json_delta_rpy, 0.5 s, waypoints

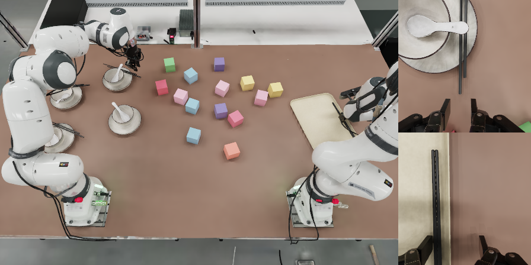R 408 -847 18, 6 -22 -97, 24 -95 22, 66. L 696 354 111, 0 0 -100, 93 -36 0, 29. Camera -242 -7 1119, 45 0 -89, 0 -100 0

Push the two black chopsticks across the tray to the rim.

{"right": {"position": {"x": 0.1, "y": -3.0, "z": -1.0}, "rotation": {"roll": 0.7, "pitch": 0.7, "yaw": 0.5}}, "left": {"position": {"x": 0.0, "y": 0.0, "z": 0.2}}}
